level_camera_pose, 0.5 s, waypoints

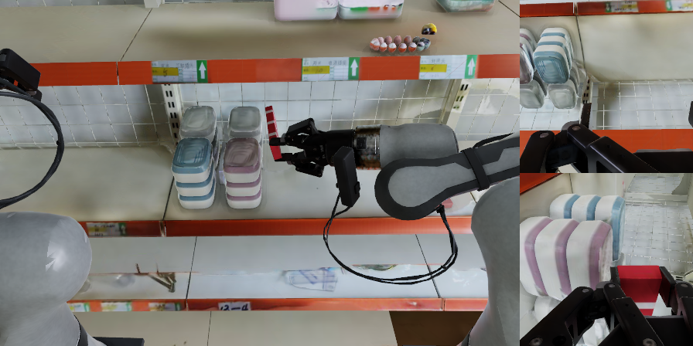R 26 524 661, -92 25 30, -24 -97 4, 39. L -376 297 502, 4 87 49, -100 2 4, 87. Camera 706, -2 67 75, 100 2 0
R506631415408525530476403504039 L406574375504587549400502504087

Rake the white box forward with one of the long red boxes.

R490626426406512531494402519000
